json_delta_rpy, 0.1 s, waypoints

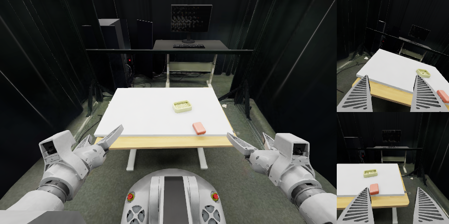R 211 -266 200, 93 -2 -37, -2 -100 0, 119. L 216 259 213, 94 0 -35, 11 -95 30, 119. Base. Camera -112 26 604, 75 0 -66, 0 -100 0

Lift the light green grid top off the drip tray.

{"left": {"grip": 0.99}, "base": {"forward": 13.0, "left": 4.0, "turn_left": 0.0}}
